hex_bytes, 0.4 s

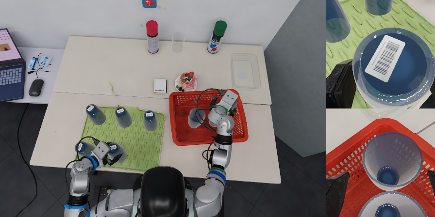R 293 865 393, 46 64 61, 79 1 -61, 81. L -201 888 186, 57 60 56, 71 -3 -70, 64. Camera 1015, 0 92 39, 100 0 0

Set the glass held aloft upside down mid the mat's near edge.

7F98038017F87FC7FD0007FE7FC7FB80280280C6A2
